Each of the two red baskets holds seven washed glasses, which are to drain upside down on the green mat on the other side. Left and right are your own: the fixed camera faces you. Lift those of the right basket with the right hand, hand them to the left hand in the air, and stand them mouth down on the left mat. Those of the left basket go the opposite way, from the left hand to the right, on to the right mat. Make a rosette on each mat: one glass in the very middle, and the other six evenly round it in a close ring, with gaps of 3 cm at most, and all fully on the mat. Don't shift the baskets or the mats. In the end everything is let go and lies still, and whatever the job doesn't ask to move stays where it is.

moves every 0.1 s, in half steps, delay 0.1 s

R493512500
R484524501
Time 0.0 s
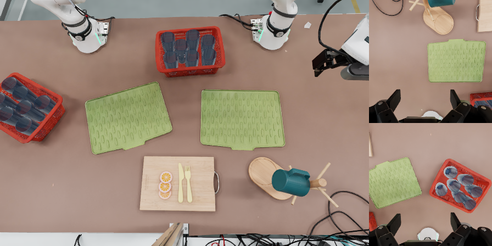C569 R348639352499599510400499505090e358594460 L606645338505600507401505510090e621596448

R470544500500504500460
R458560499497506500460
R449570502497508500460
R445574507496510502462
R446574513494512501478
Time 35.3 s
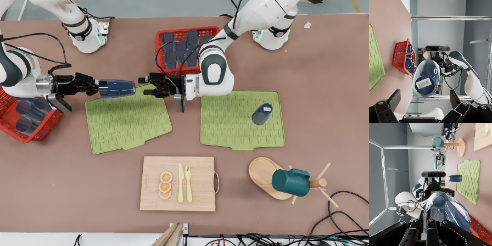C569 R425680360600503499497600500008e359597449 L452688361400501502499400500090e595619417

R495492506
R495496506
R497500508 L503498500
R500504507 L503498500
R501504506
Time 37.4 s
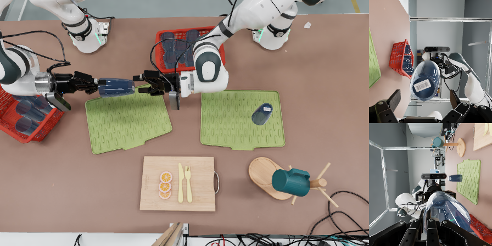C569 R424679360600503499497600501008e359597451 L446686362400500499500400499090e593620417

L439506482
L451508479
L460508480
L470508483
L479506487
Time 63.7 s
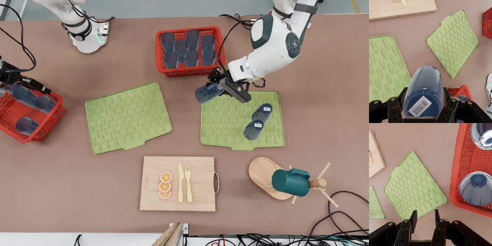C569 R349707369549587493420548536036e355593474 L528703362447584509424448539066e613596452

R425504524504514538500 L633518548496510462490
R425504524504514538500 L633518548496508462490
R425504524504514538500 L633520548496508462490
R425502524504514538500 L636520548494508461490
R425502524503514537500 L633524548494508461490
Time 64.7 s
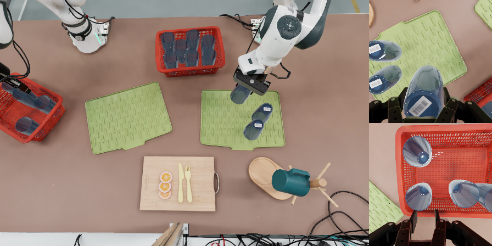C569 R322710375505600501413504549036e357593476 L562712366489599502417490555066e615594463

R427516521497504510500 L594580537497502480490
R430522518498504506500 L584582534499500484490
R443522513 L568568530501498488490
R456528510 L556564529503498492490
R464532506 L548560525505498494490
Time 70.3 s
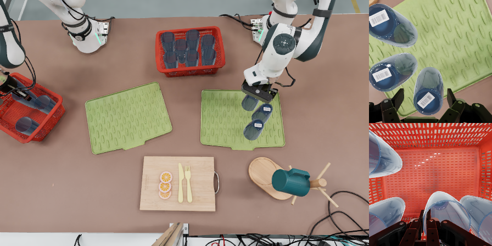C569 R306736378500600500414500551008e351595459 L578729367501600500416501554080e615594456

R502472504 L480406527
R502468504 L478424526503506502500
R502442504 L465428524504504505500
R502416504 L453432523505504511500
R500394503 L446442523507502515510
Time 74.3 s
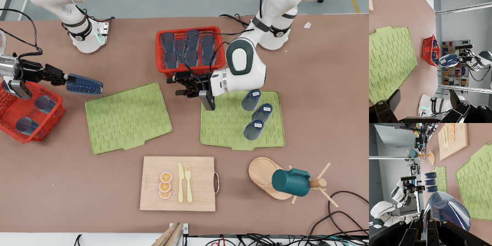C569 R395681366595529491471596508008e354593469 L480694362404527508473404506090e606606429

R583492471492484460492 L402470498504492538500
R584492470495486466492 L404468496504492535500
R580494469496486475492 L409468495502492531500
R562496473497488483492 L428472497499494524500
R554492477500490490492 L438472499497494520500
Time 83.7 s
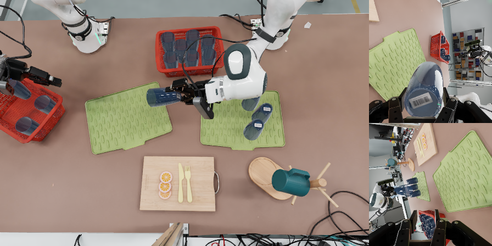C569 R373689369584552487452584523037e353593474 L483695354412544515459411518065e605608426

R412524529512518534500 L628518522490508460490
R412522529512518534500 L627518523490508460490
R414524529512516534500 L628518525490508460490
R416524530512516534500 L627518526491510461490
R416526530512516534500 L627516526491510461490
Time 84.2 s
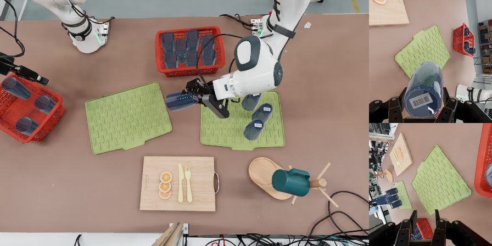C569 R356693373569571485437569536037e353593482 L501699352427566515439426529065e608603433

R416526530512516534500 L628516529493510462490
R416526530512516534500 L629516530493510462490
R416526530512516534500 L630518533494510461490
R416526530514516535500 L630518533494510461490
R416528530514516535500 L628518535494508461490
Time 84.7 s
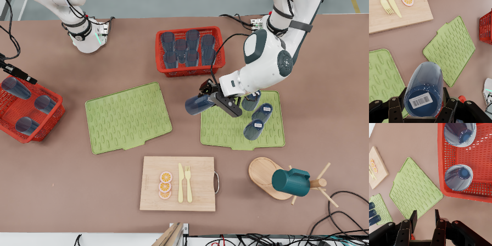C569 R339698377549586486427549548037e355593485 L519703350446583512426446540065e610601438

R416528530514514535500 L628518535494508461490
R415528532512514534500 L630518536495508459490
R415528532514514532500 L633518535495508459490
R414528533514514532500 L633522535495508459490
R414528533515514533500 L630526536495508459490
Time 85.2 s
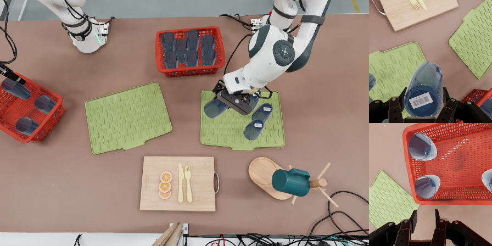C569 R322702381527596490423527558037e357593486 L536707349469595506418470548065e611599442

R415530532515514533500 L627536536495508459490
R416532530515514533500 L623544538495508459490
R414536529514512528500 L614556537496506465490
R413538528513510522500 L607564536497504470490
R411544527509506514500 L592574533498502479490
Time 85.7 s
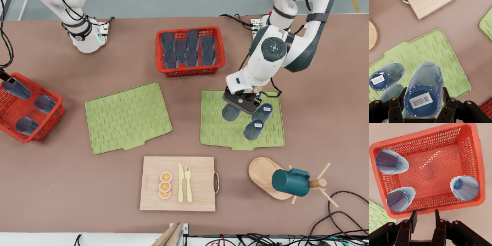C569 R306704386505600496425506566037e359593485 L552714348492600501417493555065e612598443

R413548523508504509500 L581578532501500486490
R431546519508502503500 L565566530504500491490
R444550516507500500500 L555562526505498494490
R452550512507496498500 L549556524505498496490
R456548510506496499500 L546552521505498496490
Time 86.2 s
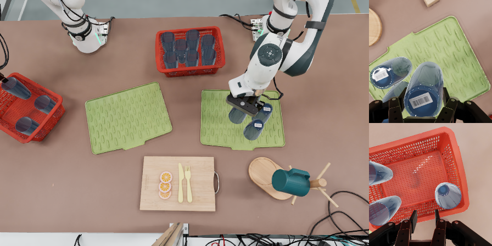C569 R295709389499600497428501570037e357593481 L560725350498600498417499556065e612599441

R458544509506494499500 L547548524505498496490
R464540508506494499500 L545540523505498494490
R471538509507494498500 L545534523504498495490
R475538507507496498500 L542530524504498495490
R479538505507496498500 L544530525505498496490
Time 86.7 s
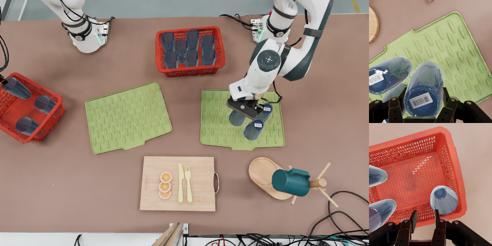C569 R291713390499600498428501569037e355593478 L561731349498600498417500557065e612600438

R482540504506496499500 L545530526506498495490
R482540504504496498500 L545530526506498495490
R484536505504496498500 L542526524505498496490
R485532507504496498500 L541520525505498496490
R487526508505496496500 L541516525505498496490
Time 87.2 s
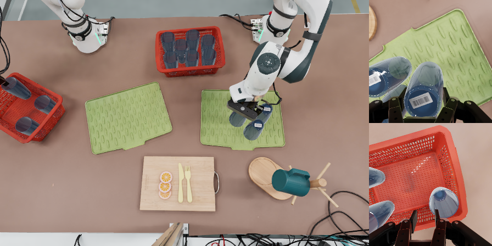C569 R290716390499600498428500570037e354593476 L561734349498600498417499556065e611601436

R488524509505496496500 L541512525504498495490
R488524509505496496500 L540510527504498495490
R488524509505496496500 L540512527504498495490
R490520507504496498500 L535508523504498495490
R490514503 L527500517
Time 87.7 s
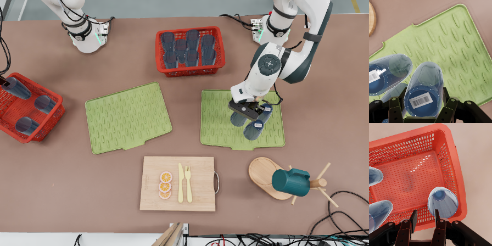C569 R290718391499600499427500569037e354593475 L564736351499600500417499556065e612601436

R492506497 L515492511
R496498495 L505488506
R498494493 L502488504
R501494496 L500492503
R501496498 L498498503
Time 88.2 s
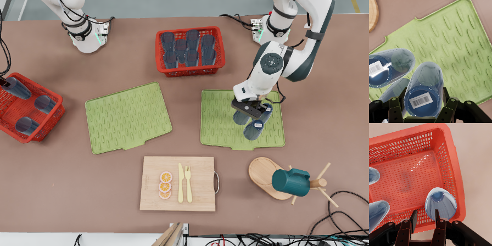C569 R288719391499600500427499568037e353593473 L567736352500600500417500555065e612600437

R504498501 L498502503
R504500501 L496504502
R504500501 L496504502
R504500501 L496502499
R504500501 L496502499
R504500501
R504500501
R504500501
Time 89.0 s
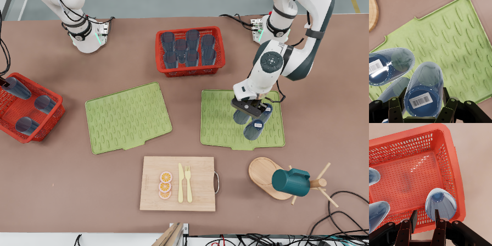C569 R288719391499600500427500568037e352593472 L567735353501600500417501556065e612600438

R504500501 L498502496
R503500502 L498502496
R503500502 L498502496
L498502496
R504512501 L498510499
R504526501 L500518503499500502490
R503542500 L500524503
R501554498 L500526503
R498564496 L500526500
R498566496 L501522498
R496564495 L501518498
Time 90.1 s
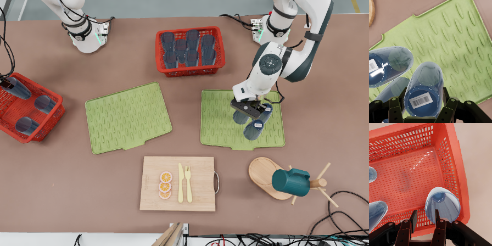C569 R289725391500600501427500568037e351593469 L567738353501600501417500556065e612601437

R496560495 L501512498
R496550495 L502508497
R499542494 L502506497
R499528494 L502506497
R499516494 L503506500
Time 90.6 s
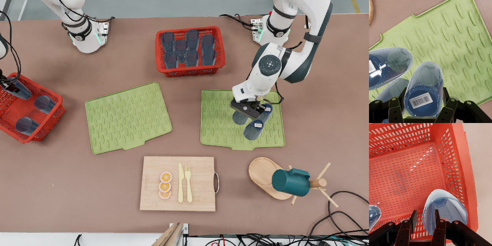C569 R289734392501600501427500568037e348595463 L566739353500600501417500556065e612601436

R499508494 L504504501497498500515
R499506494 L504502501498500499515
R499504494 L502490501500500500515
R499504494 L502482501500500500511
R502506497497500500464 L502466501
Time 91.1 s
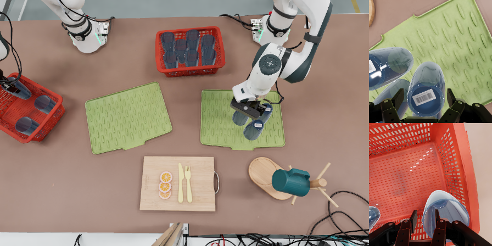C569 R289735391500600501427500568037e348595462 L567740353500600499417501556080e612601436

R503506500498500499464 L502452501
R502504501500500500464 L500432503
R499502502500500500479 L502418507
R499502502500500500492 L497404510
R499502502500500500492 L492396514
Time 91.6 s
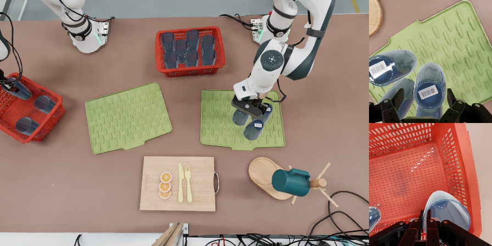C569 R289736391500600500427500568009e348595462 L567733351501600497417502555080e613599440

R500488500500500500492 L480394517
R500472500 L470398518505502504500
R500446500 L459412519507502508510
R500418500 L451424519507502510510
R500390503 L449442519511500513509
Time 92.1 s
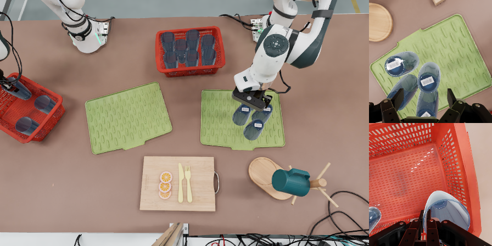C569 R289735391500600500427500568009e348595463 L564717351501600496416503554085e614596448

R501372506 L447454521511500515500
R500374507 L451462519511502515500
R499372512 L451466519511502518500
R497374515 L449468519512502521500
R495378516504502505492 L449470519512502521500
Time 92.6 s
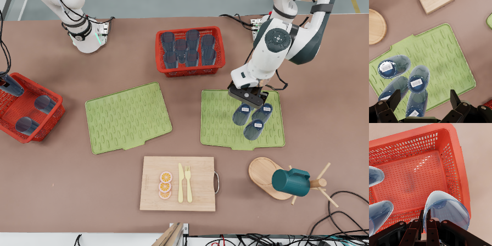C569 R289718389502600498426503567008e352593472 L557711352493600499414495551090e614596449

R499376514504504505492 L444472519512502524500
R505376514505504506492 L440472518512502524500
R508388513505504506492 L444476516511502523500
R527398507505504506492 L437476515511502525500
R544408505504504505492 L428476514513500529500
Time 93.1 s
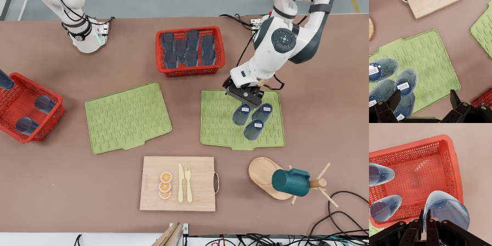C569 R291701388503600498425504566008e356593480 L549709353482598502414483548090e614596449

R563424502501502498492 L421476514514500532500
R577438500500500493492 L416478510512500534500
R588450498495496484492 L414480509512500534500
R594458494492496477492 L412482505512500534500
R595462495488492472492 L412482502510500534500
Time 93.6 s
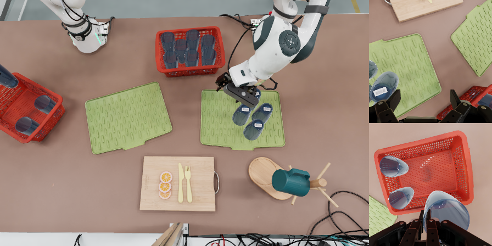C569 R303693385509599496424510564008e359593485 L539705356465594507416466542090e613596449

R596466498488490469492 L411482499510500534500
R593468501486488468492 L411480499508498536500
R595468503486486468492 L410478501508498536500
R596468501486486468492 L411478499508498536500
R598466502486486465492 L411478499508498536500
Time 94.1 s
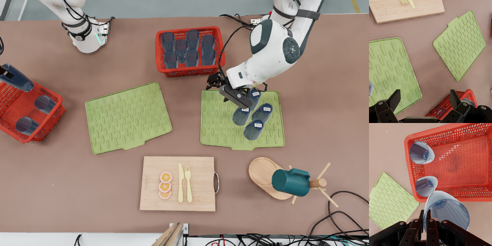C569 R320692381530595490424530557008e358593487 L526703357449585510422449535090e612597446

R599466501486486465492 L410478498508498536500
R599466501486486465492 L410476498507498538500
R597468499485486467492 L410476498506498536500
R597468499486486468492 L411476497506496536500
R597470499488486466492 L411474497506496536500
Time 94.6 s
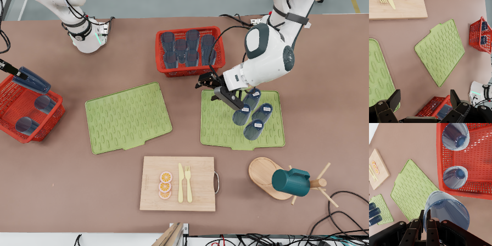C569 R338690377552584486428552546008e356593488 L514701358434574512431433528090e611599442

R597470499486486465492 L411474497506496536500
R597470497486486465492 L412474495506496536500
R594472494486486465492 L412472495506496536500
R592474493489486465492 L413472493506496536500
R591478490489484465492 L413472493506494536500
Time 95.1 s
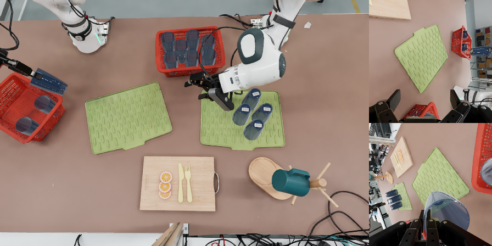C569 R356687374570569483439571535008e354593487 L501699359421560512443421521090e609601438

R590480489489484465492 L413472493504494538500
R589482486489482465492 L413470493504494538500
R589482486489482465492 L414470492504494538500
R589482486489482465492 L414468492504494538500
R588482485489482465492 L413468491504494538500
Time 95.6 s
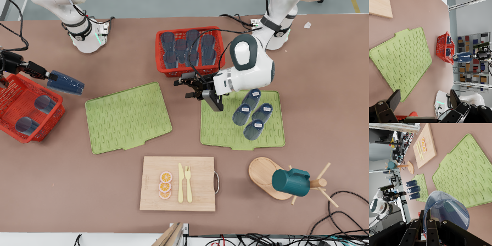C569 R374685371585550484453586522008e352593481 L489697360411544511457411514090e607603433

R589480483489482465492 L413466491504492538500
R589478483490482463492 L414464492506492539500
R587476482488482462492 L414464492506492539500
R587476479487482463492 L414462492506494539500
R587474477487482463492 L414462492505494541500
